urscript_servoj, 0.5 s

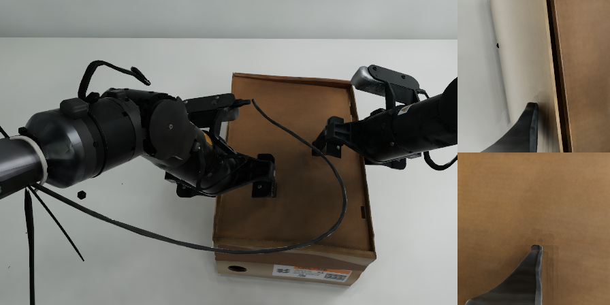R joints 14 94 -63 30 33 -6, 386 -150 127, 39 34 -85, 5 -94 -35, 79. L joints -40 98 -71 -20 38 -13, 319 5 129, 22 -45 -86, -23 -89 40, 83. Camera 34 32 581, 61 -2 -79, 0 -100 2
servoj([0.2418, 1.6453, -1.0968, 0.5176, 0.5845, -0.1128]) # right
rq_move(54) # right
servoj([-0.7048, 1.7120, -1.2396, -0.3405, 0.6698, -0.2236]) # left
rq_move(44) # left

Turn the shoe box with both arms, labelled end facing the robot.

servoj([0.3880, 1.6266, -1.0902, 0.5455, 0.6031, -0.1497]) # right
rq_move(55) # right
servoj([-0.7315, 1.5137, -0.9868, -0.3650, 0.5883, -0.3910]) # left
